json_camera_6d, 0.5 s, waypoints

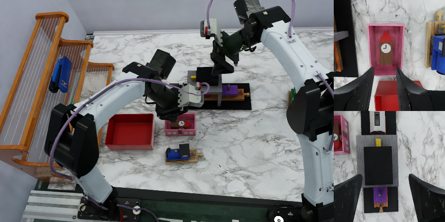R 155 -155 869, -67 28 69, 8 -90 44, 76. L 26 11 883, 58 41 70, -4 87 -48, 34. Camera 865, -12 -50 -86
{"right": {"position": [0.155, -0.155, 0.869], "rotation": [-0.737, -0.347, -0.580, 0.077, -0.896, 0.438], "gripper": 0.076}, "left": {"position": [0.026, 0.011, 0.883], "rotation": [0.810, -0.251, -0.529, -0.044, 0.875, -0.483], "gripper": 0.034}}

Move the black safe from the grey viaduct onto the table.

{"right": {"position": [0.147, -0.137, 0.876], "rotation": [-0.744, -0.361, -0.562, 0.063, -0.876, 0.479], "gripper": 0.076}, "left": {"position": [0.026, 0.011, 0.883], "rotation": [0.810, -0.251, -0.530, -0.044, 0.875, -0.482], "gripper": 0.033}}
